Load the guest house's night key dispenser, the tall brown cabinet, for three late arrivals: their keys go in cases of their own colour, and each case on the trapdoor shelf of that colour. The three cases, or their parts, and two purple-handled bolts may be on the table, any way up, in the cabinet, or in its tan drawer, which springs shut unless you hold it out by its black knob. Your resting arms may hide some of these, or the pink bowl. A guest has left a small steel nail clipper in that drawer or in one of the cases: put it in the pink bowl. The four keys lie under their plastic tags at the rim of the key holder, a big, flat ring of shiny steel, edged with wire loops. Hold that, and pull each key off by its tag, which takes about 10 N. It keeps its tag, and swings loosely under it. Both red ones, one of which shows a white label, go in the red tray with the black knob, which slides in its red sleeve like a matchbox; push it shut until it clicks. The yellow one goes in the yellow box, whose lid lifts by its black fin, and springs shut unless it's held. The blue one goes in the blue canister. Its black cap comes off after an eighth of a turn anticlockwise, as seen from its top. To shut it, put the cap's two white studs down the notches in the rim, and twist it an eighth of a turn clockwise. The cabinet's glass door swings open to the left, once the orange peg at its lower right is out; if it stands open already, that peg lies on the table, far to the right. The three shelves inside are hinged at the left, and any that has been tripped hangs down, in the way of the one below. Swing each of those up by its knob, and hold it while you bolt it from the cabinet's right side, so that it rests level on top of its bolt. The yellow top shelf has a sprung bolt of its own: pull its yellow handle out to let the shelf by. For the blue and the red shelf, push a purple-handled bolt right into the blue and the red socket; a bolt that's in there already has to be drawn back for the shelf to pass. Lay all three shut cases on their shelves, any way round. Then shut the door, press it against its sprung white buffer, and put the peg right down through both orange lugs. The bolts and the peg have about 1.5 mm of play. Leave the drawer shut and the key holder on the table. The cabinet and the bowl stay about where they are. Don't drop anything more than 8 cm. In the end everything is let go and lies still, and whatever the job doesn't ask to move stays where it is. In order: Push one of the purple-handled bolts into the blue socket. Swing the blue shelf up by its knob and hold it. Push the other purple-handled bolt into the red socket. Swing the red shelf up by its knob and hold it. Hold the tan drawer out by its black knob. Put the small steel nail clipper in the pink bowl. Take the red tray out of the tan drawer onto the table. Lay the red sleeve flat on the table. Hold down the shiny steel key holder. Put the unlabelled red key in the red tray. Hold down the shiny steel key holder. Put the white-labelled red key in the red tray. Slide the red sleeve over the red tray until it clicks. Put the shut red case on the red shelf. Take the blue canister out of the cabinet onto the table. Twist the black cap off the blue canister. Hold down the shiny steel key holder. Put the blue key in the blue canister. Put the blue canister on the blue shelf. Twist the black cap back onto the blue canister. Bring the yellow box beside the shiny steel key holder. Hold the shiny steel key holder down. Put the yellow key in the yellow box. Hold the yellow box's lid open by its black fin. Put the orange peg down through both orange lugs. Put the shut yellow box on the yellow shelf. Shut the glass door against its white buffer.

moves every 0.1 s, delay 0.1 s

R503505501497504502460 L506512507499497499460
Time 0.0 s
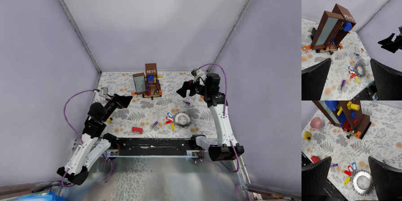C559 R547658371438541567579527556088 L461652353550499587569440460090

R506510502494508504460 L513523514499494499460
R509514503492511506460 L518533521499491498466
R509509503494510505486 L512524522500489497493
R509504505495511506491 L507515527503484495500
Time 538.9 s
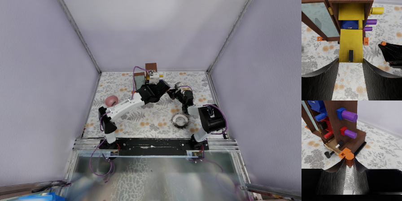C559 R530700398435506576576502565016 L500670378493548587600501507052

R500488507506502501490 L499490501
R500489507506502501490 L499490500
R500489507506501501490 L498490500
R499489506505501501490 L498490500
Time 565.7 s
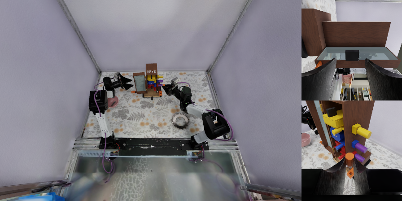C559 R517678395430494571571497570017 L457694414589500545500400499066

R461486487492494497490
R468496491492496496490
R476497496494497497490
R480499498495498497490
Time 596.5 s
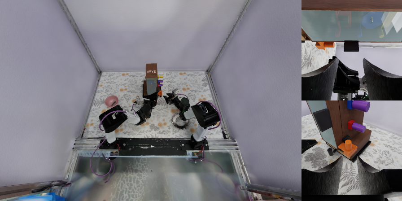C559 R525707391437499578578499563035 L507694385517499598500400499056

R500504499 L500503500
R500504499 L500502500
R500503499 L500502500
R500503500
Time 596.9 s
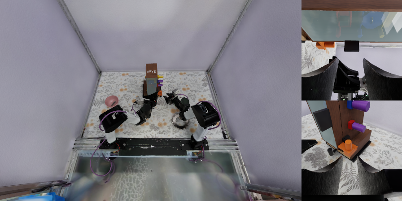C559 R525707391437499578578499563035 L507694385517500598500400500056

R500503500
R499503500
R500503500
R500503500
R500503500
R500503500
done
